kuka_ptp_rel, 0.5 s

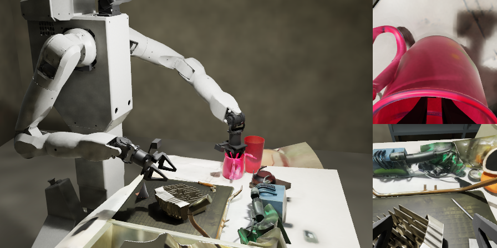R joints 30 -4 -2 126 -5 -27 -1, 447 -247 199, 93 0 -36, 0 -100 1, 89. L joints 54 44 -81 -82 -23 4 70, 593 207 74, 1 0 -100, -80 59 -1, 16. Camera 997 -1600 931, -31 88 -34, 94 34 0

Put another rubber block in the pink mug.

L: PTP_REL {A1 2.60, A2 -0.35, A3 2.61, A4 -8.08, A5 2.36, A6 15.68, A7 7.47}
L: GRIP(25.3)
